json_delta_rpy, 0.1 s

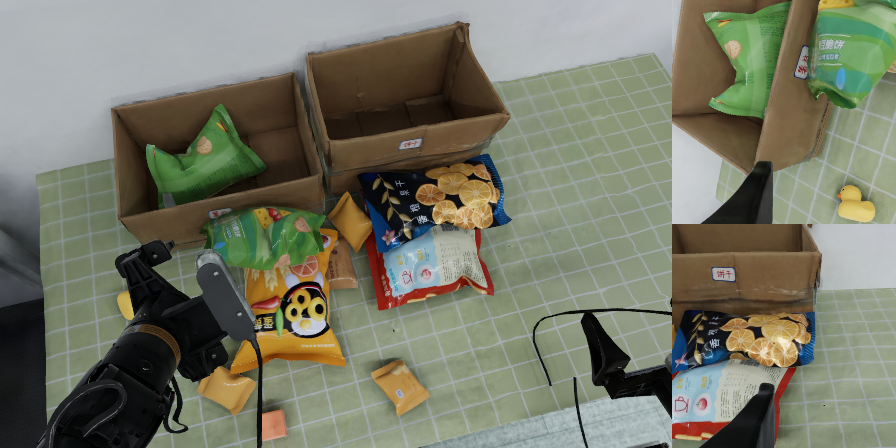R 175 -298 263, 94 -1 -33, -1 -100 -1, 100. L 310 187 265, 66 -12 -74, -74 -25 -62, 100. Camera 95 62 839, 41 -9 -91, -21 -98 0

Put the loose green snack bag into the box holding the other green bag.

{"left": {"position": {"x": 7.1, "y": -8.6, "z": -6.6}, "rotation": {"roll": 2.0, "pitch": 0.7, "yaw": -2.2}}}
